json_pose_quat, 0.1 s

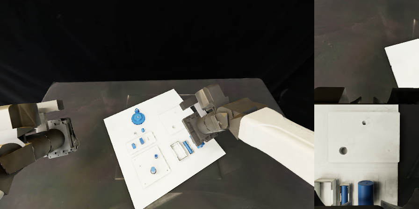R 339 -145 55, 29 13 -95, 43 -90 1, 52. L 329 300 113, 57 9 -82, 15 -99 0, 21. Camera 173 26 553, 56 -3 -83, -7 -100 -1
{"right": {"position": [0.339, -0.145, 0.055], "rotation": [0.032, -0.962, -0.217, -0.160], "gripper": 0.052}, "left": {"position": [0.329, 0.300, 0.113], "rotation": [0.025, -0.950, -0.071, -0.302], "gripper": 0.021}}

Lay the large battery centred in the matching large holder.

{"right": {"position": [0.342, -0.144, 0.037], "rotation": [0.028, -0.964, -0.212, -0.156]}, "left": {"rotation": [0.025, -0.951, -0.071, -0.301], "gripper": 0.022}}
